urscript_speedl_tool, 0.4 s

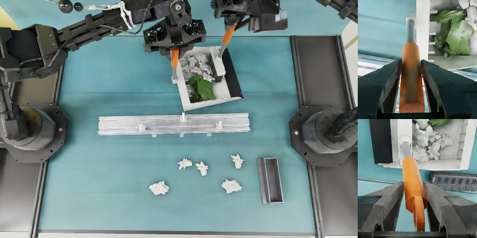R 137 540 412, -17 99 -3, -96 -17 -22, 19. L -19 588 356, -1 100 -1, 97 1 22, 18. Camera 786, -1 96 27, 100 1 0

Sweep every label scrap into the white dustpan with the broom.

speedl(in_tool([0.029, 0.032, -0.127, 0.02, -0.01, 0.08]), a=5) # right
rq_move(255) # right
speedl(in_tool([0.000, 0.000, 0.000, 0.00, 0.00, 0.00]), a=5) # left
rq_move(255) # left
